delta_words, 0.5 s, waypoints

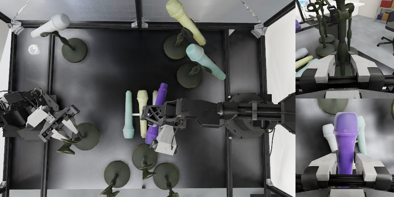R 36 752 -29, -31 93 -20, -94 -25 24, 32. L -247 737 -90, 68 17 -71, -72 0 -69, 24. Camera 927, 1 100 8, 100 -1 0

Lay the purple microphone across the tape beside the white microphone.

R right 134 down 103 away 2 tipaway 1 ccw 14 tipright 16 close 32 L left 67 down 21 near 157 tipnear 1 cw 33 tipright 2 close 24
